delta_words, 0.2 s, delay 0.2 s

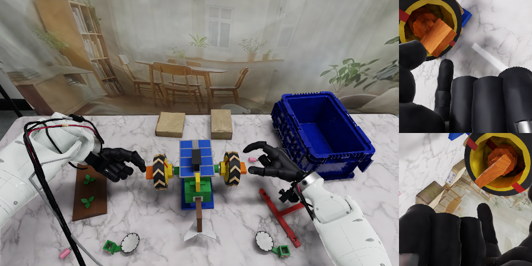R 148 584 425, -100 -1 -5, 5 -12 -99, 55, tips -32 -120 203, -19 -188 200, -30 -137 94, -13 -136 82, 2 -128 80. L -167 598 422, 99 7 -11, -6 99 13, 26, tips -33 149 185, -22 173 181, -29 139 86, -18 136 76, 1 130 70. Camera 715, 0 73 68, 100 0 0

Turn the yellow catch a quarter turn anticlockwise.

R right 1 down 2 tipaway 0 open 3t500500500i500500500 L left 6 up 6 away 15 tipaway 13 cw 5 tipleft 7 open 3t501501500
